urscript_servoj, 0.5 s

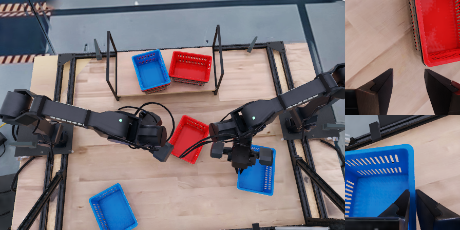R joints 13 88 58 -47 -39 -54, -170 -193 116, -66 1 -75, 25 94 -21, 5. L joints -12 98 73 -46 -9 -63, -56 81 115, 10 -35 -93, -62 -75 22, 30. Camera -281 26 966, 35 -1 -94, -6 -100 -1
servoj([0.2314, 1.5424, 1.0068, -0.8227, -0.6773, -0.9376]) # right
rq_move(239) # right
servoj([-0.2140, 1.7047, 1.2725, -0.8046, -0.1548, -1.1003]) # left
rq_move(158) # left

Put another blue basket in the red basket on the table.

servoj([-0.0328, 1.8557, 1.5110, -1.0955, -0.6978, -1.0715]) # right
rq_move(255) # right
servoj([-0.6174, 1.4060, 0.9452, -0.7520, -0.2926, -1.2333]) # left
rq_move(157) # left
